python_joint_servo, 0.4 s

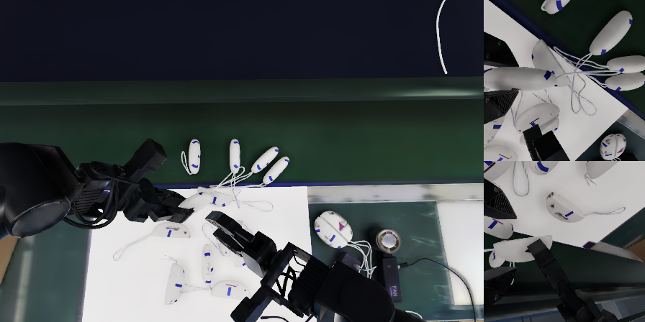R joints 17 -35 59 -105 67 8 1, 147 69 114, 46 73 -50, 57 19 80, 61. L joints -13 61 -57 -112 47 44 -21, 185 144 85, -14 -55 -82, -75 -49 45, 30. Camera 165 19 752, 20 -3 -98, -2 -100 2
right.servo_j([0.297, -0.617, 1.023, -1.831, 1.173, 0.135, 0.017])
right.gripper.move(0.061)
left.servo_j([-0.236, 1.059, -1.002, -1.959, 0.823, 0.770, -0.369])
left.gripper.move(0.030)

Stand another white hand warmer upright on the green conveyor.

right.servo_j([0.345, -0.428, 0.885, -1.954, 0.881, 0.421, 0.435])
right.gripper.move(0.062)
left.servo_j([0.051, 1.029, -0.742, -2.043, 1.199, 0.683, 0.373])
left.gripper.move(0.019)
